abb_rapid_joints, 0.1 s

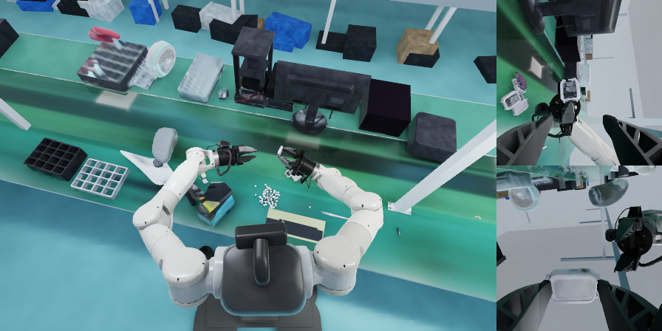R joints -30 -46 -13 -53 -65 44 -67, 533 -151 177, 48 84 27, -88 46 13, 43. L joints 31 -53 -18 -66 -137 51 -16, 515 -19 206, 15 -98 -10, -4 -11 99, 52. Camera -110 26 1211, 49 -2 -87, -7 -100 -2
T_ROB_R: MoveAbsJ [-30.4,-46.3,-13.2,-52.6,-64.7,44.0,-67.3], vmax, fine, tool0;
T_ROB_R: g_MoveTo 43.4;
T_ROB_L: MoveAbsJ [30.7,-53.2,-17.6,-66.4,-137.3,50.8,-16.4], vmax, fine, tool0;
T_ROB_L: g_MoveTo 52.2;

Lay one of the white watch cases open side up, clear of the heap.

T_ROB_R: g_MoveTo 32.8;
T_ROB_L: MoveAbsJ [26.8,-65.3,-7.3,-54.4,-146.7,49.8,-18.0], vmax, fine, tool0;
T_ROB_L: g_MoveTo 51.9;
